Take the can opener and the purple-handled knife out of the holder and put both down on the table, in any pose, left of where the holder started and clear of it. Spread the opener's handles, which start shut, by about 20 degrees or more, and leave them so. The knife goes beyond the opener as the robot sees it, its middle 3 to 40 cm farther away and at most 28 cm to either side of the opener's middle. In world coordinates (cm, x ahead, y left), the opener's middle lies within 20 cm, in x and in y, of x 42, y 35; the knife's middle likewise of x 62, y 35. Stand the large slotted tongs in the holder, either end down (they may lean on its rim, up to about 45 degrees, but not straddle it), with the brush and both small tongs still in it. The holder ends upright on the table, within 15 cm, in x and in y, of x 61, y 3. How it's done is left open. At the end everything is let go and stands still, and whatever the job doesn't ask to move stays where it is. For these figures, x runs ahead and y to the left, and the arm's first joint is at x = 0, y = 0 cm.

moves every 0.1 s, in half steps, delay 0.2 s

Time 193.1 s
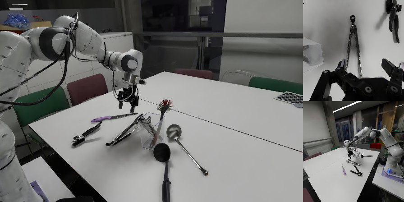C525 R457627488475593473422498562088e412517414

R500514512496502497500
R500514512496502497500
R498514512
R499512508
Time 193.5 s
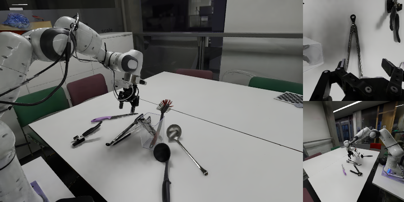C525 R457627488476593472422499563088e412518415

R501506506
hold
R502496500
R502496498
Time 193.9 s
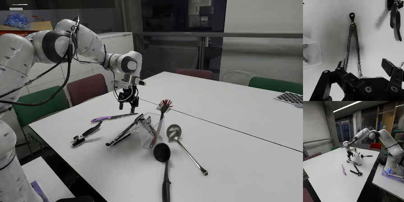C525 R457629490477593471422500563088e411520416

R498496498
R498498498
R496498497
R498498498
R498498498
R498498498
R498498498
R499512496
R503524496
R511554493500500502493
R519580494502500500493
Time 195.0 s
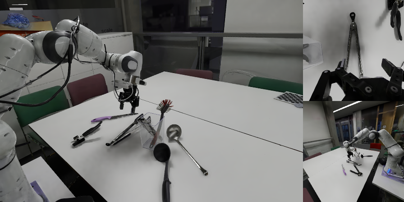C525 R457629489477593470422501563088e412521417

R522582497
R524594499
R524596499
R524588501
